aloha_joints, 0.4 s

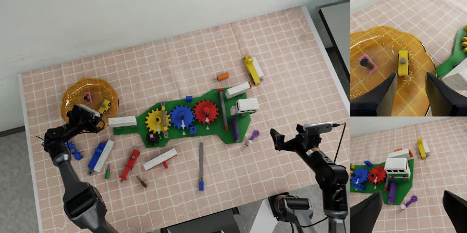R joints -17 49 -45 20 46 -16, 253 -317 259, 73 3 -69, -9 -99 -14, 90. L joints 21 132 -105 -53 60 88, 539 323 95, 45 -54 -71, -71 -70 7, 41. Camera 167 97 1180, 25 -7 -97, -27 -96 0
[0.364, 2.299, -1.840, -0.929, 1.044, 1.545, 0.41, -0.293, 0.852, -0.794, 0.343, 0.810, -0.287, 0.88]

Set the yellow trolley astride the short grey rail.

[0.368, 2.385, -1.836, -1.007, 0.975, 1.649, 0.42, -0.293, 0.852, -0.794, 0.343, 0.810, -0.287, 0.89]
